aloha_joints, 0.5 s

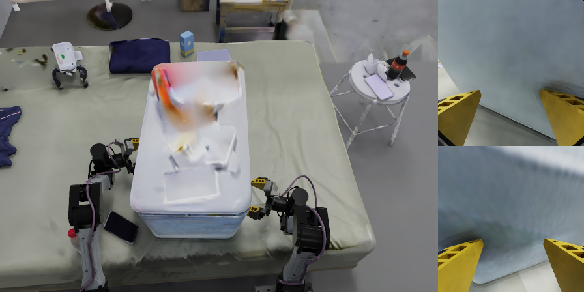R joints -12 104 27 76 -81 -1, 325 -210 160, 36 93 0, 93 -36 0, 93. L joints 2 140 89 49 77 0, 539 168 137, 27 -96 -1, -96 -27 6, 94. Camera -245 -8 1354, 55 -8 -83, -8 -100 4
[0.030, 2.449, 1.545, 0.847, 1.337, -0.005, 0.99, -0.205, 1.809, 0.470, 1.321, -1.405, -0.017, 0.98]

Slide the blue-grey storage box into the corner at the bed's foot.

[-0.009, 2.414, 1.507, 0.857, 1.399, 0.007, 1.00, -0.138, 1.780, 0.405, 1.339, -1.452, -0.016, 1.00]
